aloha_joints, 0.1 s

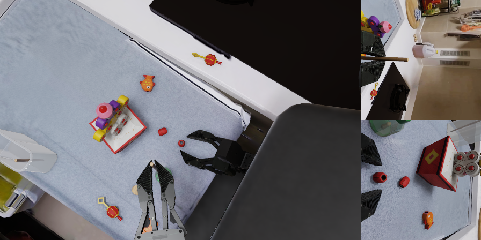R joints 31 -27 41 -102 -14 -6 -34, 237 -94 24, 83 14 -54, 17 -99 0, 42. L joints 56 30 -9 -152 2 6 -18, 244 14 330, 65 -74 -17, -76 -66 0, 5. Camera 176 27 926, 12 -19 -97, -84 -55 0
[0.979, 0.530, -0.165, -2.651, 0.036, 0.108, -0.317, 0.05, 0.546, -0.466, 0.715, -1.783, -0.244, -0.099, -0.598, 0.44]

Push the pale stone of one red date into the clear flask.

[0.979, 0.530, -0.165, -2.651, 0.036, 0.108, -0.317, 0.00, 0.616, -0.514, 0.723, -1.854, -0.229, -0.115, -0.633, 0.44]
